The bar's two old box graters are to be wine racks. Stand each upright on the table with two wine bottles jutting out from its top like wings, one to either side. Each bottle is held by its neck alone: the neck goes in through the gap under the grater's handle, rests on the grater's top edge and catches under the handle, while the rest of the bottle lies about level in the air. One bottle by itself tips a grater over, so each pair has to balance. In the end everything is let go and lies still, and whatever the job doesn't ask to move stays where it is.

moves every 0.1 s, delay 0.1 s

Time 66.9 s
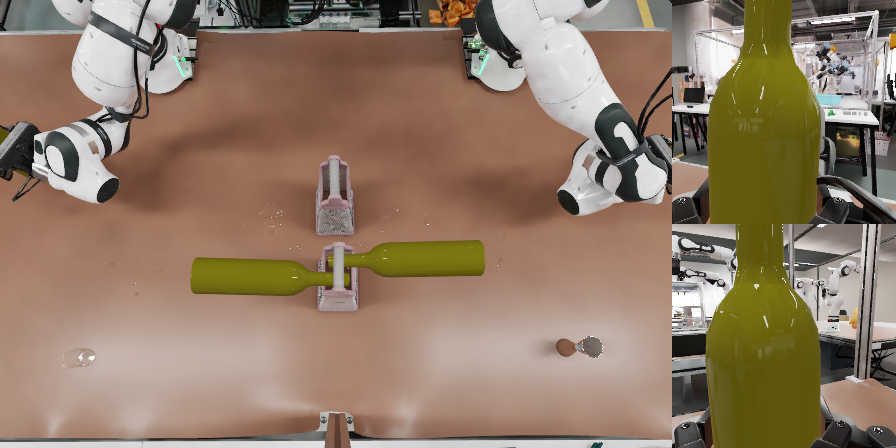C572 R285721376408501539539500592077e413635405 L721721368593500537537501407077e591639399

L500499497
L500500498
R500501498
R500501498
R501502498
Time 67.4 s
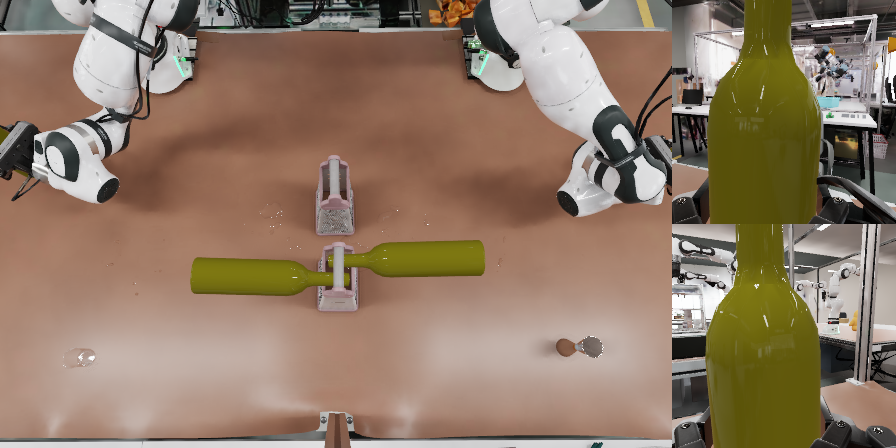C572 R285720376408500539539500592077e413636405 L721721367593499536536500407077e590639398

R501502498
R501502498
R510500495503499499490 L490498501503501500490
R519499492506497499490 L481496501505502498490
R533496489511495499490 L468493501509504497490
R544492488515494498490 L457490501512506496490
R542491490514495498490 L460490502512506496490
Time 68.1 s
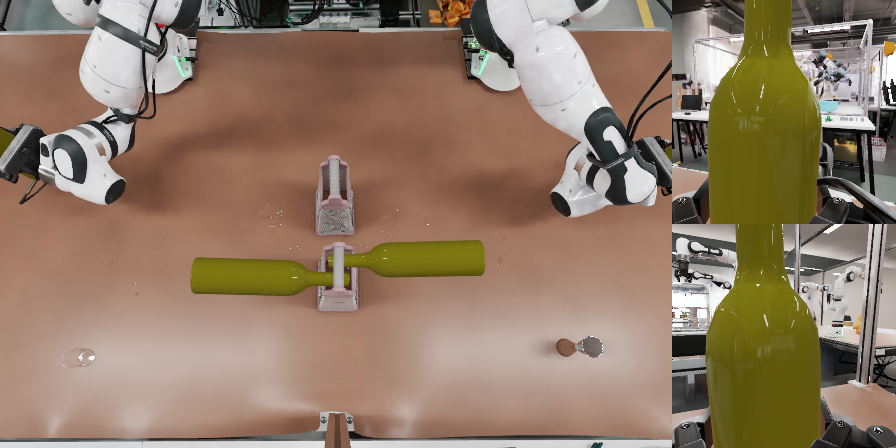C572 R291721372406497535535494593077e416636407 L715720366594495534534503406077e587640400

R545491490514495497490 L458489505513506496490
R546491492515495496490 L459488507514506496490
R548492493516495495490 L457488508516506496490
R539494497513497495490 L467490508513504498490
R540493497513497495490 L465490508514505498490
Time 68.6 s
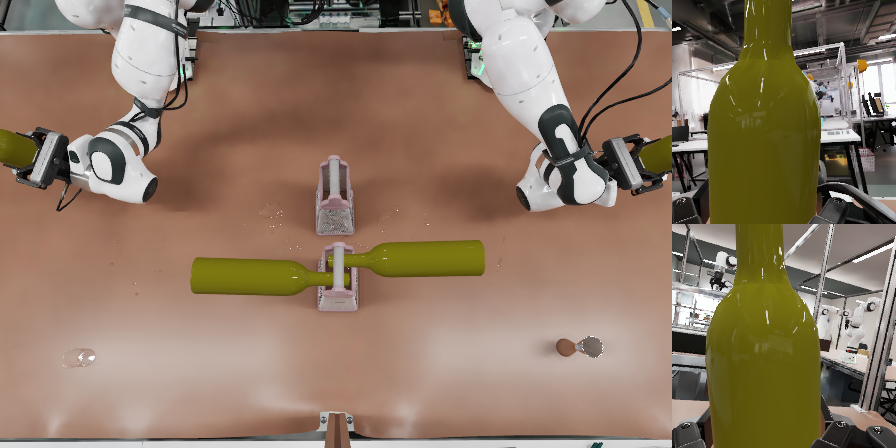C572 R306718366404490525526478594077e422635415 L699717364596483524526513404077e578640408

R542493497514496495490 L463489509515505498490
R546492495516494495490 L458488509516505497490
R538493497513495495490 L466491510513504498490
R540492496513494496490 L463491510514505499490
R541491495514494496490 L462490510515505499490
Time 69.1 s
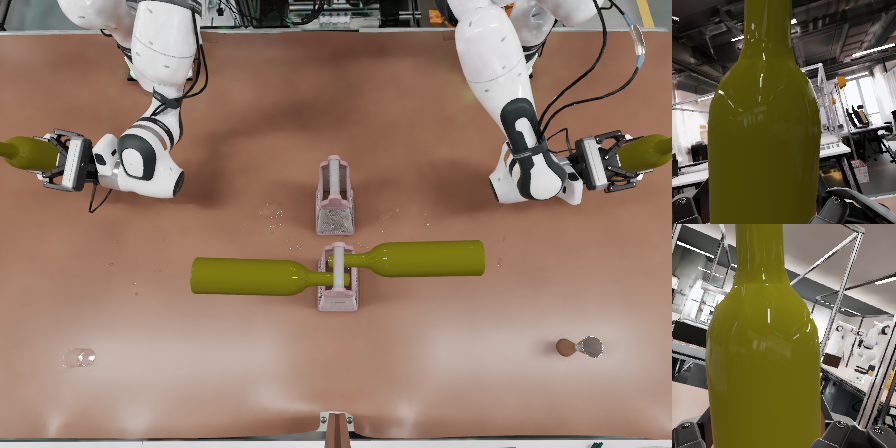C572 R320716363402488515518465592077e424632422 L685714363595474514520524405077e571641416

R545490494516492497490 L458489511517505498490
R536491497513494497490 L467491512514503500490
R537491497513493497490 L465491511514504500490
R538490496513492498490 L464490511515504499490
R543489495515491499490 L459488511517505498490
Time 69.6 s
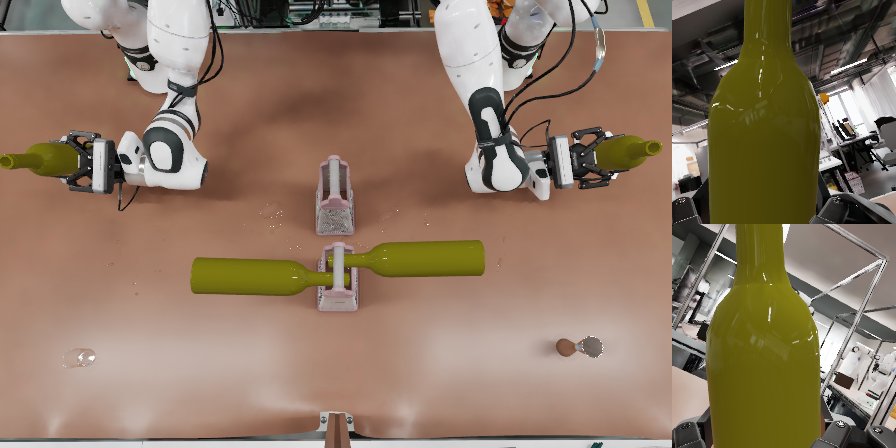C572 R334714358401485502509452587077e425629428 L671710362594466502515536408077e566640424

R533491499512494498490 L470491512514504500490
R535490498512493499490e484476514 L468491512514504500490
R536489496513491500490 L466490511516505499490
R540488495514490500490 L463489511517505498490
R544487494515489501490 L458488510518507497490
